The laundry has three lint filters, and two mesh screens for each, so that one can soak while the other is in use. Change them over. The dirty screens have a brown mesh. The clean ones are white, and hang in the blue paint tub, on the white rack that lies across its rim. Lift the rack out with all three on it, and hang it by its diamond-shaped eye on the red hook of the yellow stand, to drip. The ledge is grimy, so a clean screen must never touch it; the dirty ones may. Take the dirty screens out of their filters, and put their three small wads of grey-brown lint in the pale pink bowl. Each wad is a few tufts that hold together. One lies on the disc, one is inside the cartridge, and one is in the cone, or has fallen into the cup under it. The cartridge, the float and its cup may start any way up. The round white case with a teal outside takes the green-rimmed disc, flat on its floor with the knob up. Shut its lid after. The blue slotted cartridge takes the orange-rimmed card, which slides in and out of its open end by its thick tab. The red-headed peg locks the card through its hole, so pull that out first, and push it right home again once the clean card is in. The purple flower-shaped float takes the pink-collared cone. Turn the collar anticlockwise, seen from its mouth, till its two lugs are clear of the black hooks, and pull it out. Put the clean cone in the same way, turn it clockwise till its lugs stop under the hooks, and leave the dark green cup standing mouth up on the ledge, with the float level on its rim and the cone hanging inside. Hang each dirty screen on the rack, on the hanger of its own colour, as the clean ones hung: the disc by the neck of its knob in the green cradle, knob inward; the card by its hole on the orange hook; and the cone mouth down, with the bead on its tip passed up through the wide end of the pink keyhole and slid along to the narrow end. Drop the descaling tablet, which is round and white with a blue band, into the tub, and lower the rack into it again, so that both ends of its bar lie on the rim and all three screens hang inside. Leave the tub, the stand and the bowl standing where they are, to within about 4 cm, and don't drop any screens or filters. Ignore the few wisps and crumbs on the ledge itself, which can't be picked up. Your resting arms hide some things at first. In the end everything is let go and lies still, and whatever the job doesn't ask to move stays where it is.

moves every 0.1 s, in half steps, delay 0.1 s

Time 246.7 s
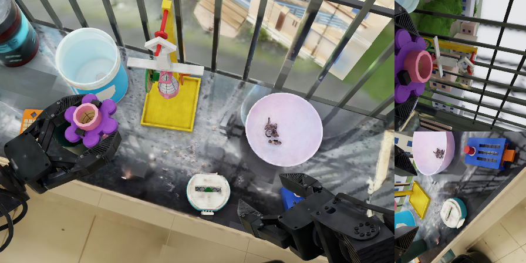C573 R522680279459579546416488446077e628634240 L465670307580507560560478423085e392623199

R447460514517488511500 L574500471491516481490
R446464520519488511500 L574506471491518483490
R446470522521488510500 L574512473491520483490
R446474520519490509500 L570516475491518483490
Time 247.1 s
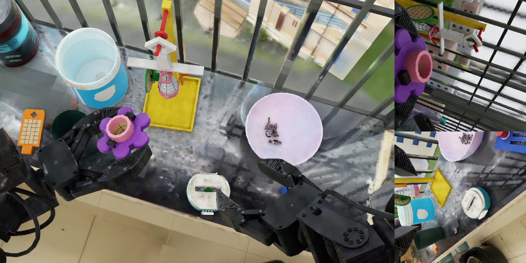C573 R512673283450569553422491438077e623639242 L479671302587501550547466418085e395629202

R448478522519490509500 L568518477493518483490
R450480524522490508500 L568522477493518483490
R454484521518490507500 L562522478493516485490
R469488512510492505500 L541512487497510492490
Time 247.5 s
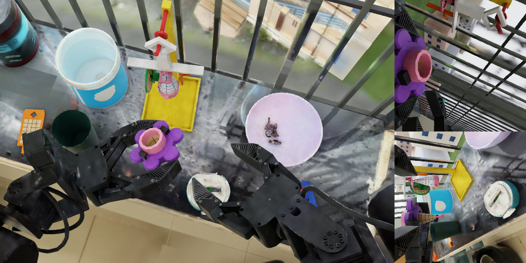C573 R502669287442557558427496432077e618644243 L492675297592494538532458415085e401636206

R488496505 L533512488496510494490e524528504
R496498504 L531512488497510492490e526528504
L531510490497508490490
L525510490498506494490
